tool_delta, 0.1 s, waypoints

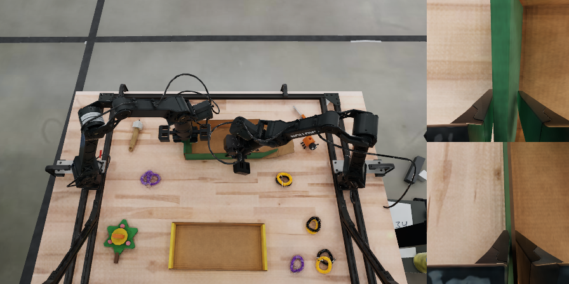R 43 1003 397, -58 81 -1, -2 0 100, 2. L -114 1009 455, 1 100 0, 100 -1 2, 19. Camera 1047, -1 91 41, 100 1 0

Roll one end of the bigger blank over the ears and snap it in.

R499501500500500501498 L502497506500500499499
